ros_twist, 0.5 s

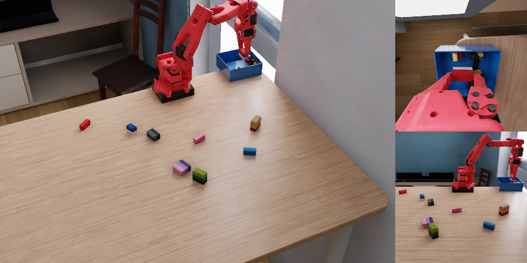R 245 49 62, -1 -1 -100, -5 -100 1, 31. Camera -429 -1102 857, 32 70 -64, 91 -41 0

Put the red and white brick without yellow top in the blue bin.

twist: {linear: {x: -0.004, y: -0.001, z: -0.075}, angular: {x: 0.00, y: -0.02, z: 0.02}}
gripper: {position: 0.027}
